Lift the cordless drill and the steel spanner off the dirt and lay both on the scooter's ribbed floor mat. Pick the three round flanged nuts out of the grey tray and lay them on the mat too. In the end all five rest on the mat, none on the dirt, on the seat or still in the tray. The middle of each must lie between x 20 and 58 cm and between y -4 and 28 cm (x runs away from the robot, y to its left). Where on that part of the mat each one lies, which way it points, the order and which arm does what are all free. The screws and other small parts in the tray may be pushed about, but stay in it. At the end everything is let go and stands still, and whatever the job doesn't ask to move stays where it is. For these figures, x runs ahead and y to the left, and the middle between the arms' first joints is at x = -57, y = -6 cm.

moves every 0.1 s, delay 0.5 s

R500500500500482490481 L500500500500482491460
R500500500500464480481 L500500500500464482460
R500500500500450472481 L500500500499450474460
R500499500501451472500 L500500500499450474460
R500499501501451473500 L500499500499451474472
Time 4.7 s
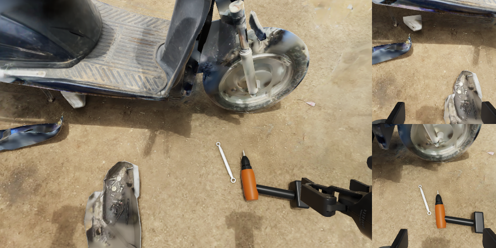C566 R568607268500587548600501498088 L390609270502589546600499498087

R500500500501451473500 L500499500500451475480
R500501501500450472500 L499499500500450475500
R500500500500451472500 L499499500500450475500
R500500500500468482500 L499500501500468484500
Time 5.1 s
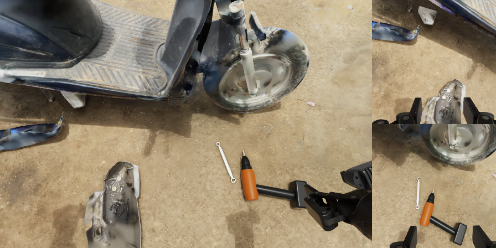C566 R568607268500588548589479539069 L391609270502589546589478540048

R500500500500487493500 L500500501500487493500
hold
hold
hold
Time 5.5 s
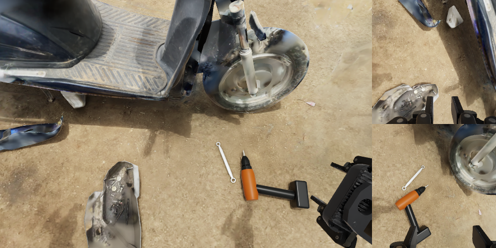C566 R568607268500588548538455581069 L391609270502589545539457582024

L499503502499500500500
L496514508496500500500
L492532517492499501500
L491552527488500502500
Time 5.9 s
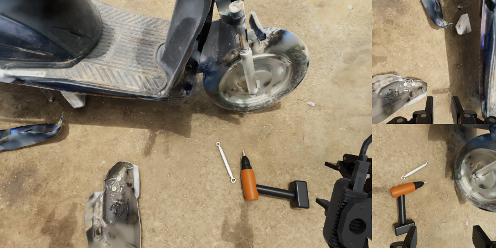C566 R568607268500588548517453586069 L390609270502589546518455588024

L494570535485500505500
L502586540483500508500
L513600542482500511500
L525611540483500515500
L537617534485501519500
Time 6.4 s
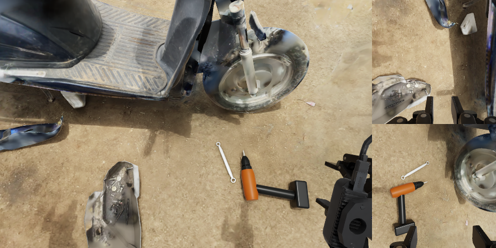C566 R568607268500588548517452586069 L389616274501592540518461590024

L549619523489502522500
L556615510492503524500
L560609496497505525500
L558598483501506526500
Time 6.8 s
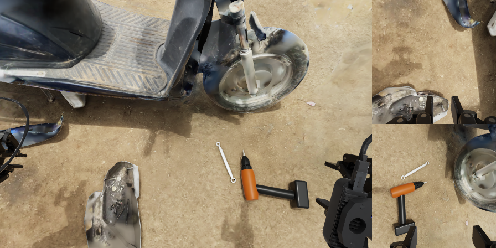C566 R568607268500588548517453586069 L391647288490597520521482596024

L554585473505507525500
L546570467507507522500
L538555466508508519500
L529541468508508515500
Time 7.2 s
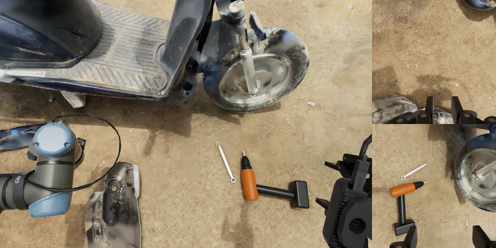C566 R568607268500588548517453586069 L408689295464593509526501597024

L520528475508506511500
L511517483505504506500
L505507493503501503500
L501502498
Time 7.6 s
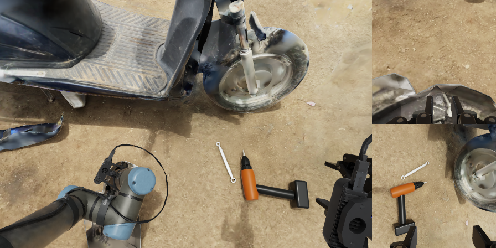C566 R568607268500588548517453586069 L426719286439577518533504594024

hold
hold
hold
hold
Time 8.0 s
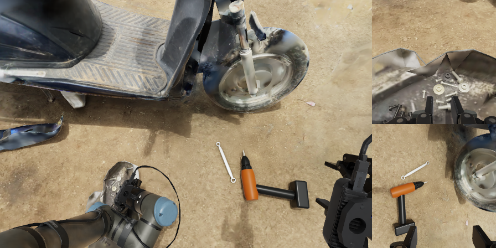C566 R568607268500588548517453586069 L433728278432567529539500592024

L496503502
L488510506
L476518511499501500500
L468523512
L468522511
L477516506
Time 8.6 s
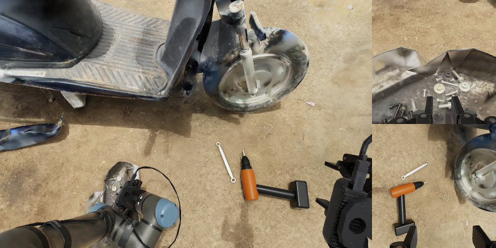C566 R568607268500588548517453586069 L433729278431566529539500592024

L489508503
L497502500
hold
hold
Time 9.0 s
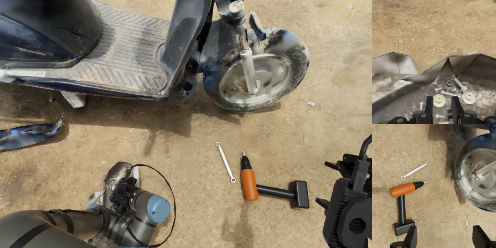C566 R568607268500588548517453586069 L425735281432567530540500592024

hold
L500501500
L500502500
L500503500
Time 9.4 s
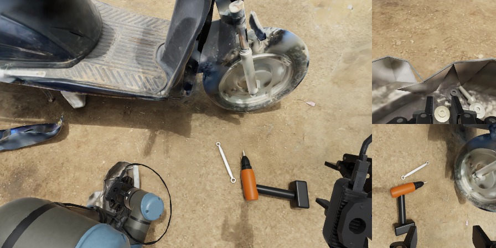C566 R568607268500588548517453586069 L421738282432567530540501592024

L500503501
L500503501
L500503501
L500503500
L500503500
L500503500
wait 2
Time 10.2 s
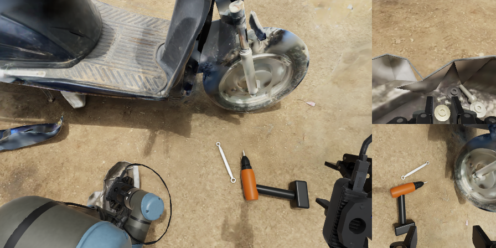C566 R568607268500588548517453586069 L421739282432567529540501592024

hold
hold
hold
L500502500
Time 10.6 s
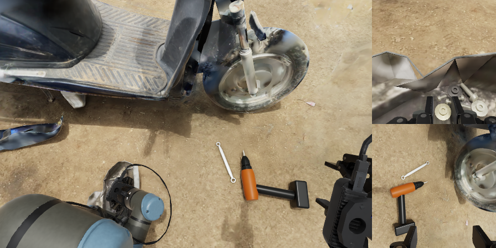C566 R568607268500588548517453586069 L421740282432567529540501592024

L500502500
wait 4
L500501500500500500475
L500501500500500500475
L500501500500500500477
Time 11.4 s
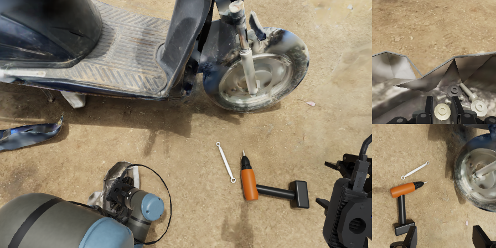C566 R568607268500588548517453586069 L421740282432567530540500592024

L501501500500500499481
L504489499500500499481
L508478498500500499481
L511458504500502501490
L512448510500505501490
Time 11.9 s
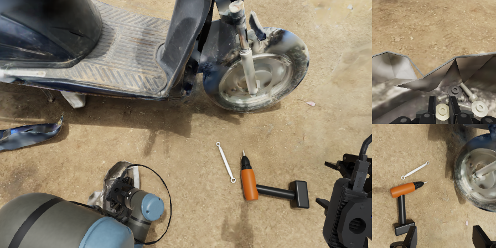C566 R568607268500588548517453586069 L421740282431566530540500592018

L508441525499507502490
L504444534499508501490
L499449545499508502490
L496452547499508502490
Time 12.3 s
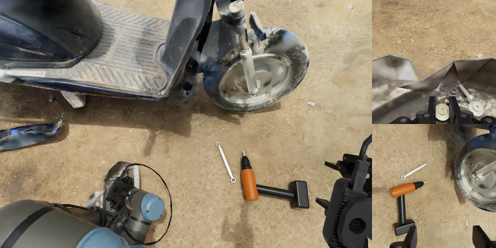C566 R568607268500588548517453586069 L422736282432567530540500592018

L494455550499508502490
L493455551499507501490
L493456551499507501490
L493456552499507501490
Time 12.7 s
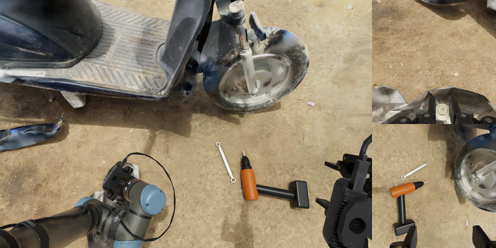C566 R568607268500588548517453586069 L425716291433566535548502588018

L493456551499508502490
L493456551499508502490
L493456551499508502490
L493456551499507501490
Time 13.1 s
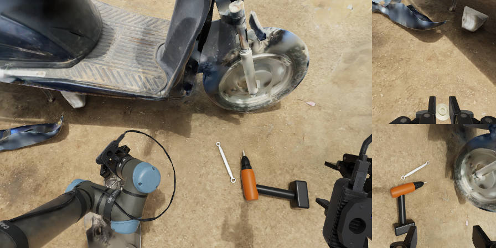C566 R568607268500588548517453586069 L423700309436565540556504583018

L493457552499507501490
L493457552499507501490
L493459553499508502490
L493460553499508502490
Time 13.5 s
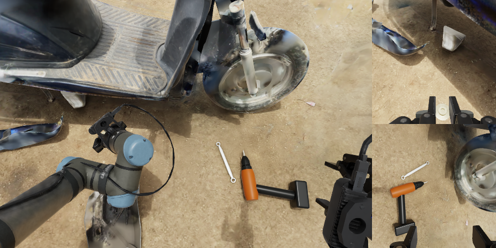C566 R568607268500588548517453586069 L421685328439565545563506577018

L493461554499508502490
L492461554499507501490
L492463554499507501490
L493463554499507502490
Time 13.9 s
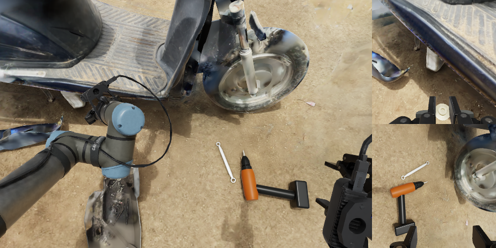C566 R568607268500588548517453586069 L419669347442564550570508571018

L493464555499508502490
L493463555499508502490
L494477535499505501490
L498491515
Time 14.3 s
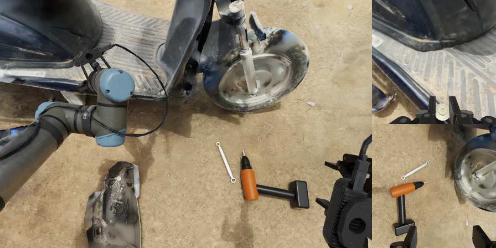C566 R568607268500588548517453586069 L417655366446564555576510564018

L500502499
hold
hold
hold
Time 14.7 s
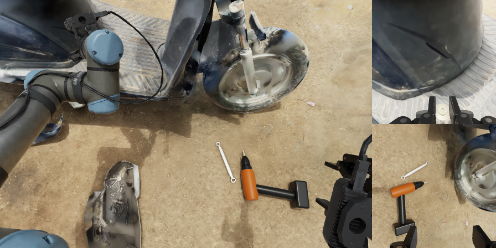C566 R568607268500588548517453586069 L415641386450563560582512556018

hold
L501522501
L501562501
L501578500
L500553499
L500516500
hold
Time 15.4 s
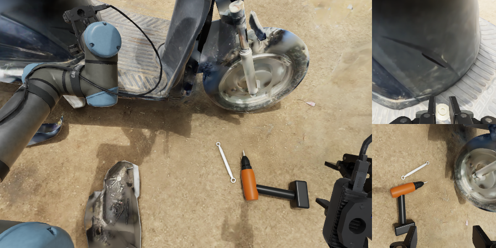C566 R568607268500588548517453586069 L415641388450563559582512556018

hold
hold
L500501500
L500502500
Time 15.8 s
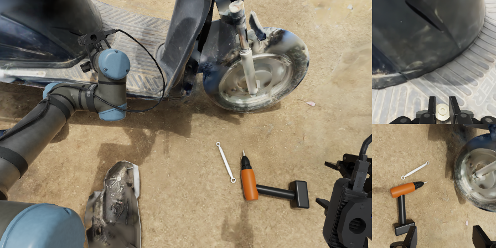C566 R568607268500588548517453586069 L415661388450563559582513556018

L500502500
L500503500
L500504500
L500504500
L500504500
L500503500
L500504499
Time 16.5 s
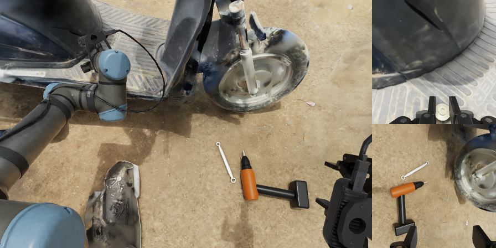C566 R568607268500588548517453586069 L415662388450563560582512556018

L500504499
L500505499
L500500500
hold
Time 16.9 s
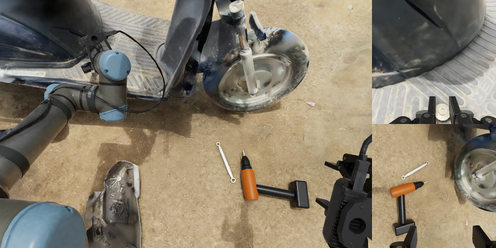C566 R568607268500588548517453586069 L415663388450563560582512556018

L500499500
hold
hold
L500498500501500500514
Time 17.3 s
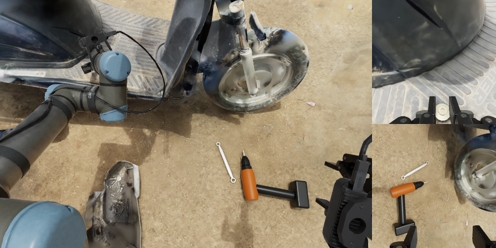C566 R568607268500588548517453586069 L415663388450563560582512556018

L500497500501500500507
L503487494501500500507
L506479489
L508470476500500500491
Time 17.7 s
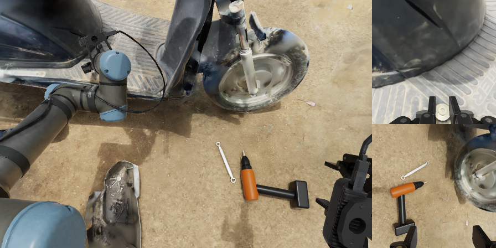C566 R568607268500588548517453586069 L415663388450563560582512556018

L509468468500500500492
L509466458500500500492
L509465456
L509465454
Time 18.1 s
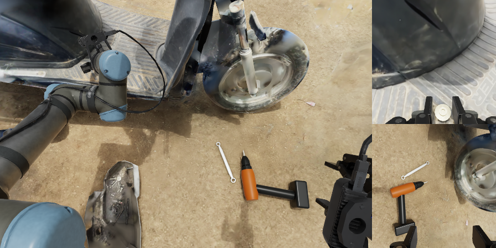C566 R568607268500588548517453586069 L415661387450563560582512556026

L509465454
L506478471
L502490487
hold
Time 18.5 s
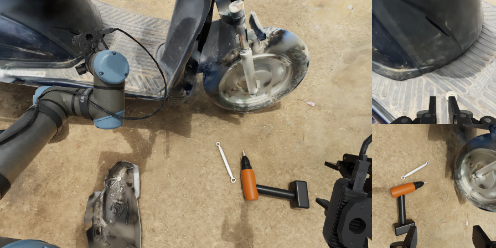C566 R568607268500588548517453586069 L418649376450563560582512556017

hold
L501504498
L506517494499498498500
L512535488499495496500
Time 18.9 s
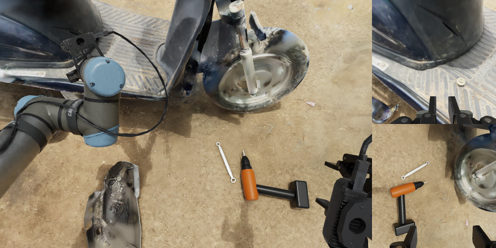C566 R568607268500588548517453586069 L421639362450562560582512556017

L519554480499492495500
L523569471498490495500
L526580462498488494500
L526587454499486494500
L525590445499485495500
L523589437500484496500
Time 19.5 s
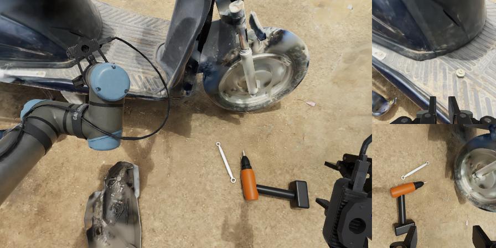C566 R568607268500588548517453586069 L423647359450564558580510559017

L519585431500484497500
L515580427501484498500
L510571426502485500500
L505562427503486501500
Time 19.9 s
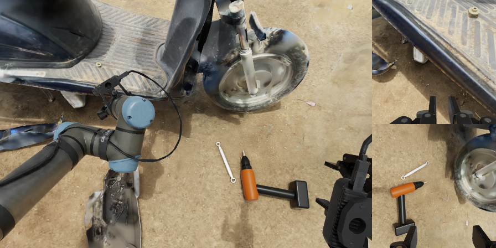C566 R568607268500588548517453586069 L432675345446569548571506570017

L501552431503488502500
L498543438503490502500
L497533448503492502500
L496523461502494502500
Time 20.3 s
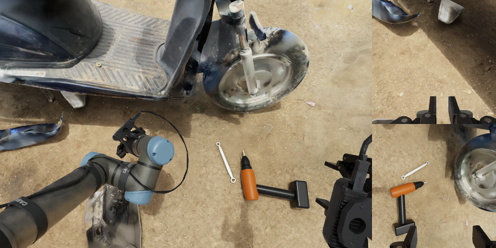C566 R568607268500588548517453586069 L438705320440571537556503583017

L498513476501496502500
L499505490
L500502497
hold
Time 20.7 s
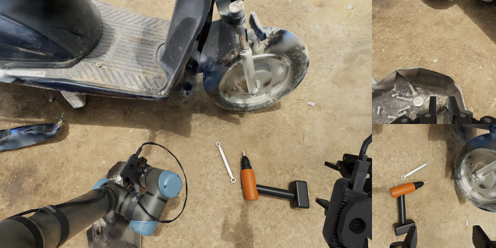C566 R568607268500588548517453586069 L438723296434568531543501590017

hold
hold
hold
L493506504
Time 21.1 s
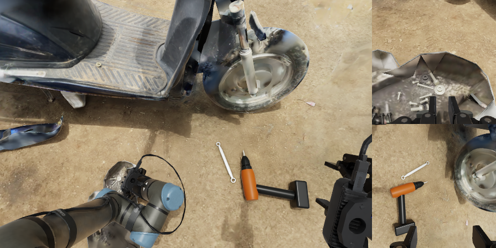C566 R568607268500588548517453586069 L437728288431567528538500592017

L477520512
L461532517
L462530514
L479516506
L494505501
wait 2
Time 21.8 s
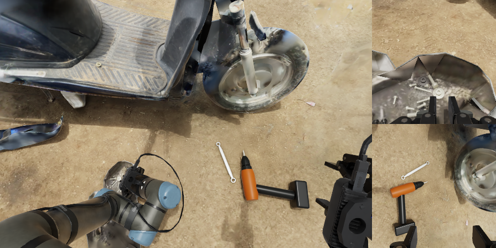C566 R568607268500588548517453586069 L432732291431567529539500592017

hold
hold
L500502500
L500504500
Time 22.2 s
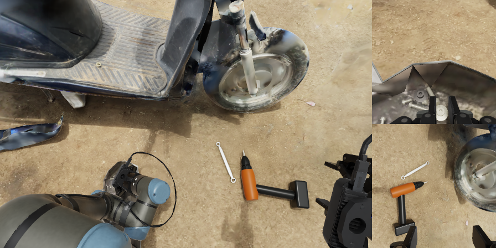C566 R568607268500588548517453586069 L425738293431567528538500592017

L500505500
L501504500
L501502503
L502501505
L503500507
L503500506
L502500504
L501500502
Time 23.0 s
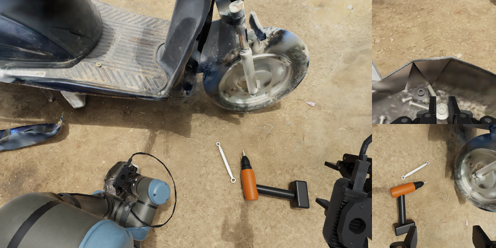C566 R568607268500588548517453586069 L425739293431567528538501592017

L500501500500500500508
L499500500500500500508
L499502500500500500507
L499504500
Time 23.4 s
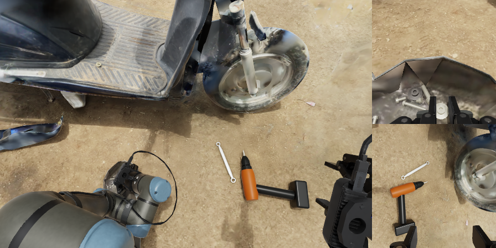C566 R568607268500588548517453586069 L426739295431567528538500592017

L499504500
L499502501
L500501501500500499475
L500501501500500499475
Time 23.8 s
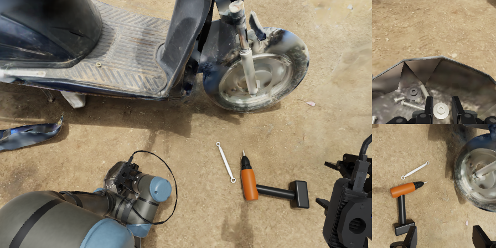C566 R568607268500588548517453586069 L426740295431567528538500592025

L500501500500500500477
L500501500500500500481
L500501500500500500481
L500501500500500500481
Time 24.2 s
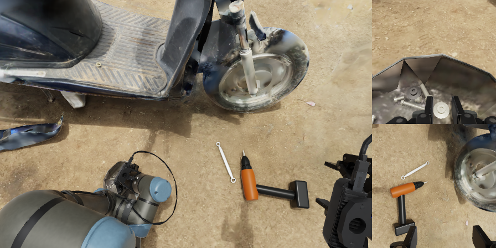C566 R568607268500588548517453586069 L426740295431566529539500592024

hold
hold
hold
hold
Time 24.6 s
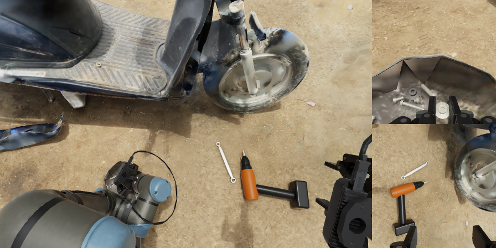C566 R568607268500588548517453586069 L426740296431566529539500592018

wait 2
L503490498
L507479497
L511460503499502500490
L512450510499505500490
L508443521499508501490
L503443527500508501490
L497446536499509502490
L492447539499509502490
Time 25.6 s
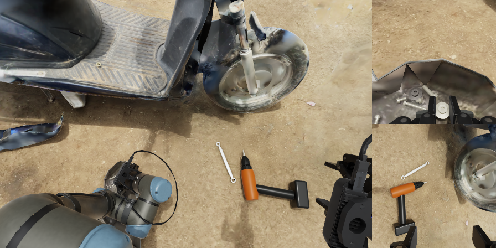C566 R568607268500588548517453586069 L427736295431566529539500592018

L490450542499509502490
L489450542499508501490
L489451543499508501490
L489451542499508502490
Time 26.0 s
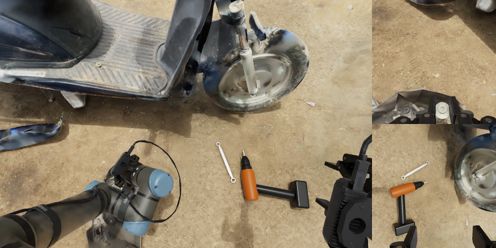C566 R568607268500588548517453586069 L430717302433566534547502588018

L489452543500509502490
L489452544499509502490
L488453545499509501490
L488453546499508501490
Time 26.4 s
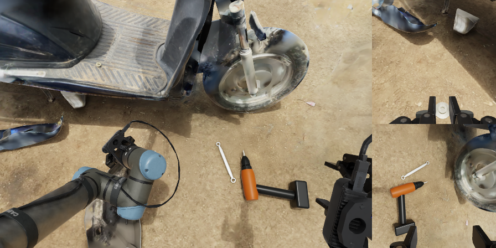C566 R568607268500588548517453586069 L427699317436565540556504583018

L487456547499508501490
L487457548499508502490
L487459549499508502490
L487461549499509502490
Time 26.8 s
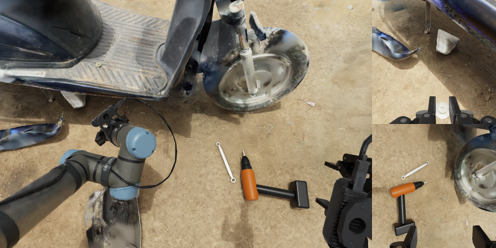C566 R568607268500588548517453586069 L423682333439564546565507576018

L487462550499509502490
L486463551499509502490
L486464552499508501490
L486465552499508501490
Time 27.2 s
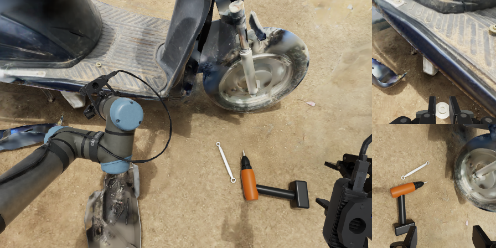C566 R568607268500588548517453586069 L419666350443564552572509569018

L491478533499505501490
L495491514
hold
hold
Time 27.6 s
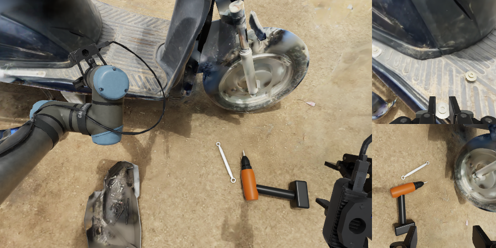C566 R568607268500588548517453586069 L415652368447563557579511560018

hold
hold
L500518501
L500550501
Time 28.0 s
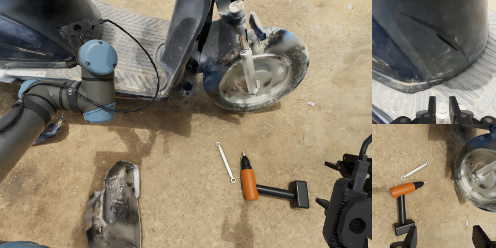C566 R568607268500588548517453586069 L413645379450563560582512556018

L500564500
L501544499
L501514500
hold
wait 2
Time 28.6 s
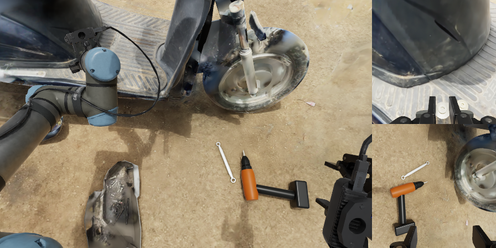C566 R568607268500588548517453586069 L413655379450563560582512556018

L501499500500500500514
L501498500500500500507
L503489495500500500507
L506479491
L510470479500500500491
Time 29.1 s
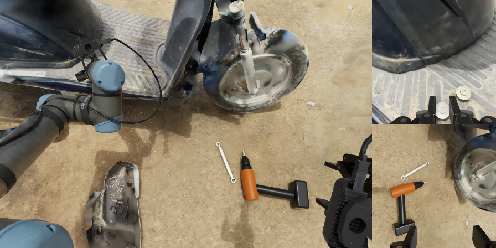C566 R568607268500588548517453586069 L412662379450563559582512556018

L512468470500500500492
L513466461500500500492
L514465459
L509477472
